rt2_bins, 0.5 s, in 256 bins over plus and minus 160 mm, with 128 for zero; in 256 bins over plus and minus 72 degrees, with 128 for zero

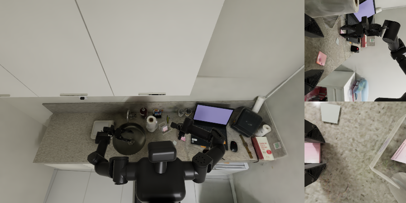R 383 -243 13, 1 1 -100, 88 -47 0, 41. L 334 230 160, -20 -96 -17, -98 21 0, 64. Camera -112 36 1460, 54 0 -84, -1 -100 -1

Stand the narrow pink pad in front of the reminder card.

0 127 129 136 129 128 128 192 128 128 128 128 128 128 93
